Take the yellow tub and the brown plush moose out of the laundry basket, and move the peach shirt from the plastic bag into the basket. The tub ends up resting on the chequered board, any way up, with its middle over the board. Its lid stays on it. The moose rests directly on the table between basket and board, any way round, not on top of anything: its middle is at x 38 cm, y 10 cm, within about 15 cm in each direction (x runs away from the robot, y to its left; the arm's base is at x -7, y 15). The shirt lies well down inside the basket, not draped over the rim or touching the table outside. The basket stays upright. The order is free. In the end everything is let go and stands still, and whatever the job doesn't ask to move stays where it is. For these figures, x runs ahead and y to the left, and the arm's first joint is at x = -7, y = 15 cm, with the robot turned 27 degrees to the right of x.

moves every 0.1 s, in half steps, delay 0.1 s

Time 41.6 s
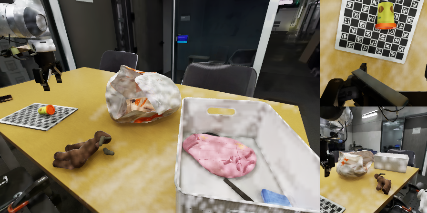C528 R379566421492600505504495600083e409451312

R559456495498492510500
R549462497501492508500
R553458498501492508500
R557458497501492508500
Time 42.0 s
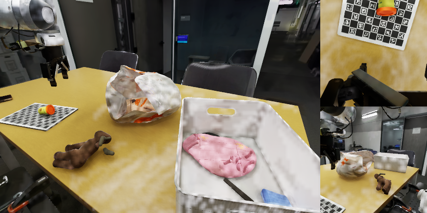C528 R389560421491599504503496600083e411449309

R565454498500492510500
R553462500501494508500
R556460503501494508500
R558458505501492508500
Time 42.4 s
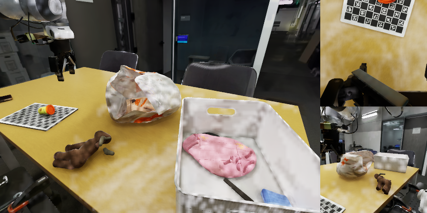C528 R399554419489599504503497600083e413447305

R566452506503492509500
R553458510503492509500
R559458511503492509500
R561458509500492510500
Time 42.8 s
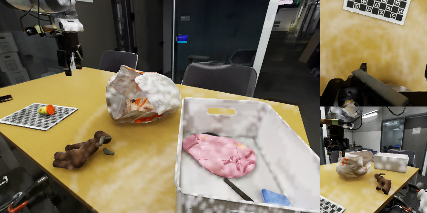C528 R409549418488599504502497600083e415446302

R571456511500492510500
R559464513503494509500
R562468516503494509500
R567472514503492509500
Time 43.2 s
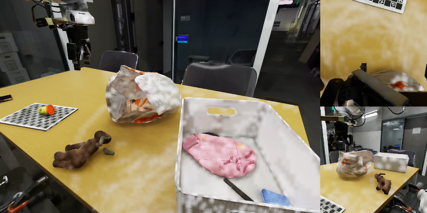C528 R420543418487599503503497600083e416446301

R577472512502492510500
R563478514502492510500
R566484516502492510500
R570490517502492510500
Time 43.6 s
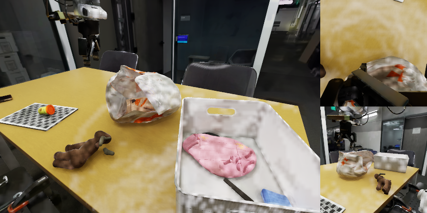C528 R431539416486599503502497600083e419446300

R580494520502492510500
R565500522502492510500
R571506525502492510500
R575510526504492511500
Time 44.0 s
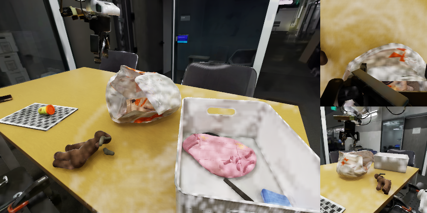C528 R443538415485599503502498600083e422447301

R585512525504492511500
R571512525504492511500
R567524527502492510500
R559532527502492510500
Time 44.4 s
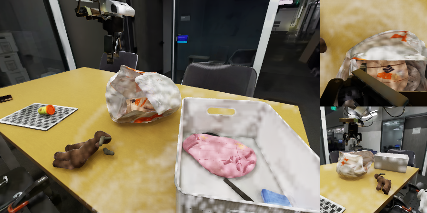C528 R454539415483599503501497600083e425449303

R555538527502492510500
R553538526504492511500
R540530527505492509500
R528530527505492509500
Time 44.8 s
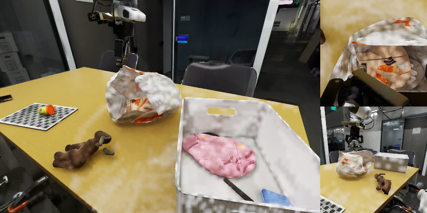C528 R462543415481598502500498600083e429451305

R518528527505494507500
R512528526505494507500
R510528526505494507500
R512530526505494507500
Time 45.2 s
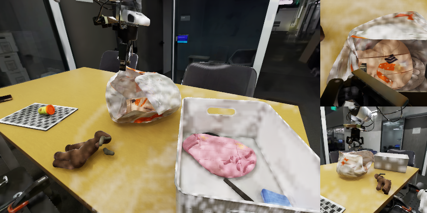C528 R463546414480598501500499600083e430452307

R514530528507494507500
R516532529507494505500
R514526530507494505500
R512520530507494505500
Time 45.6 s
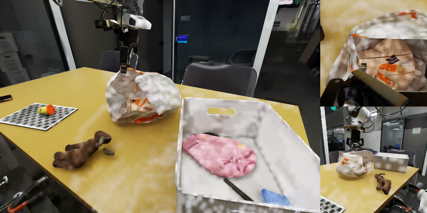C528 R463548414480598500499500600083e431453307

R512516530507496505500
R512512530509496505500
R512512530509496505500
R510512530510496504500
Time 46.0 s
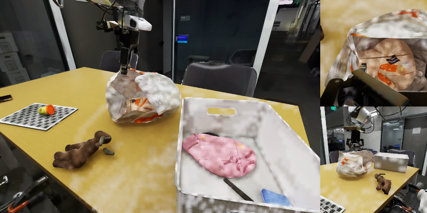C528 R464549415479598501499499600083e432454308

R510512524506496503500
R505510517
R502504510
R499500506
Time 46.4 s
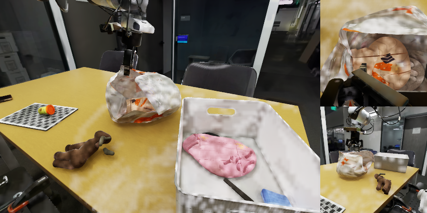C528 R465551418478597503497497600083e433455310

R498496502
R496496499
R494496497
R495498495
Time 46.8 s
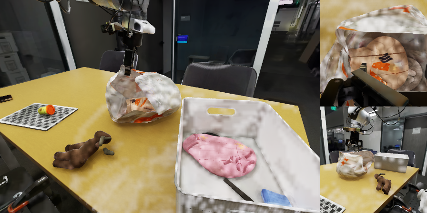C528 R465551418478597503497496600083e433456310

R497498493
R499498494
R499500494
R499500494
R499500494
R497500493
R493526493500498502500
R489554492498494502500
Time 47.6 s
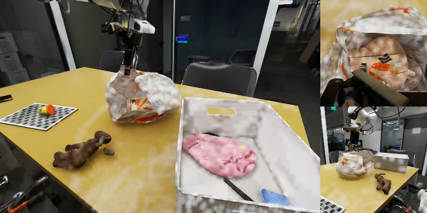C528 R465551418477597503497496600083e434456310

R485580494499490504500
R484598502499488504500
R485594506501488504500
R480592513505490507500
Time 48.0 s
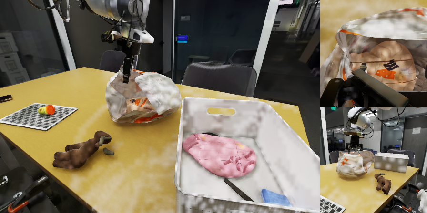C528 R462562416475597500493498600083e435458312

R473590516507492509500
R473580518507492509500
R473582516507492507500
R475580516508494503500
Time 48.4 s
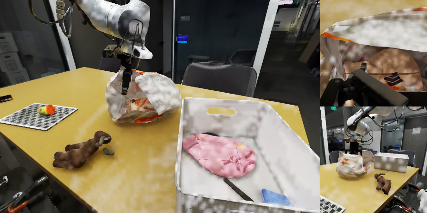C528 R458574417471596500489497599083e437461315

R479566515506494501500
R484560512505496497500
R490552511505496495500
R495548509504496490500
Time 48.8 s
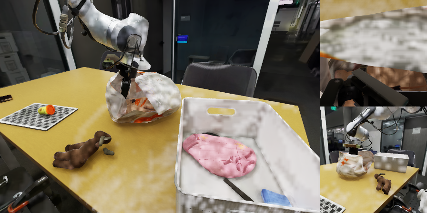C528 R455583418470595501488495599083e438464318

R497542508504496490500
R501538506502496488500
R506534503500496488500
R510532502500498486500
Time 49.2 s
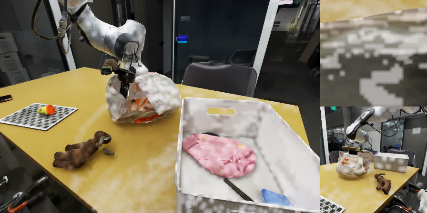C528 R453587418471596502487494599083e438465319

R512532502498498486500
R514532502498500486500
R514530504498500486500
R514526504498502488500
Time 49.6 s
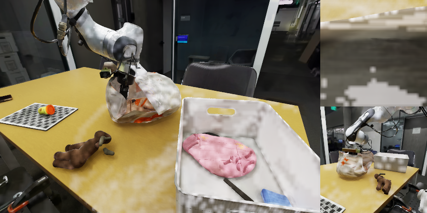C528 R453590418474597502486495599083e437466320

R512520504498502490500
R512516504500502490460
R514514504500500490460
R512514504500500490460
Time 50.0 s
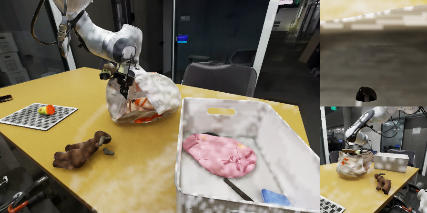C528 R453591418475597502486495599071e437466320

R512512502497500491460
R510512502499502494460
R508510503499502496460
R506508501500500498460
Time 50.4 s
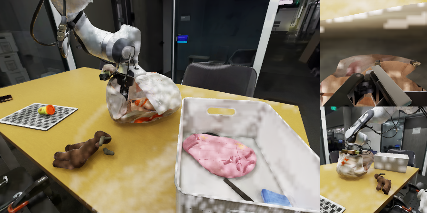C528 R454592418478598501486496599039e436466321

R504506501500500498462
R502502500500500500462
R502500500500500500462
R500498502500500500464
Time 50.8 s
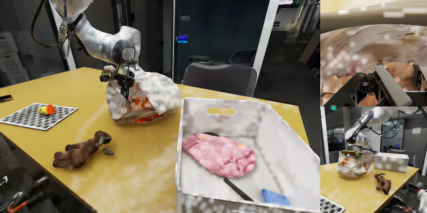C528 R454593418479598501486496599037e436467321

R500496502500500500464
R498496502500500500464
R498496502
R500496502
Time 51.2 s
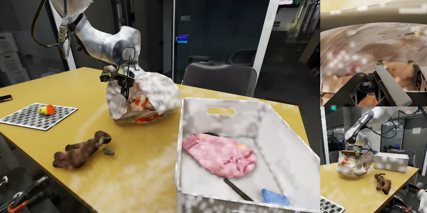C528 R454593418479598501486496599037e436467321

hold
hold
hold
hold
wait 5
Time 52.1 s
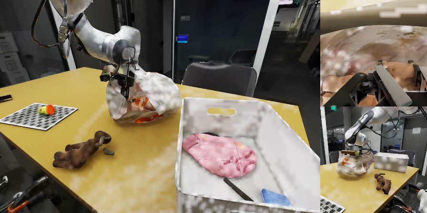C528 R455593419479598501486496599037e436467321

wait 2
R499484504501500506490
R502468510500500510490
R504450515502502516490
R505440519501502520490
R505430519500502526490
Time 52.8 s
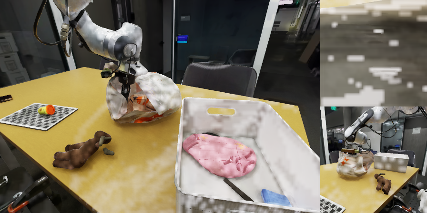C528 R456588420477597500488497599037e437467321

R503424519502498529490
R503422519503498531490
R503422517503496531490
R504418513505496533490
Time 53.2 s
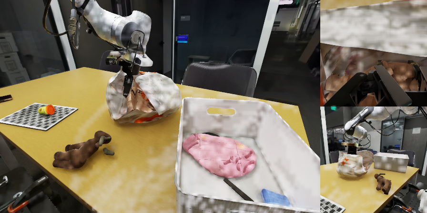C528 R458576421467594499489498599037e439467320

R504416513507494535490
R500410512508494538490
R498404512510494540490
R494412513513496536490
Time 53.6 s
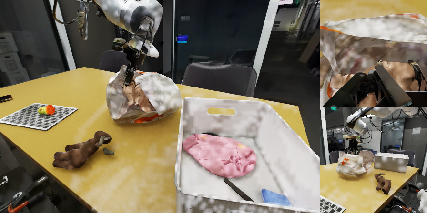C528 R460562420455589498489496599037e442467318

R494420513513496534490
R492450513512496526490
R492472515509496518490
R490490515508496513490
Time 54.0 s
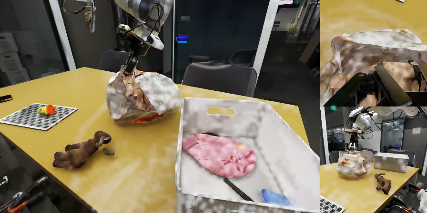C528 R460553420447585500490493599037e444468317

R488496514508496511490
R490498513508496511490
R492496511508496511490
R496496510507498509490
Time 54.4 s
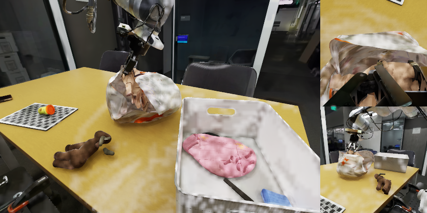C528 R459553422444583501488491599037e445468317

R499496506505500507490
R500496502
hold
hold
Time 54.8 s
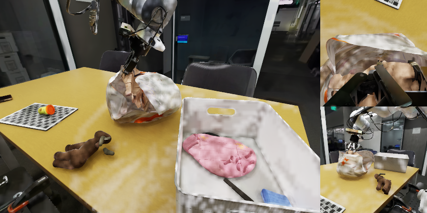C528 R459553422442581503489489599037e446469317

hold
hold
hold
hold
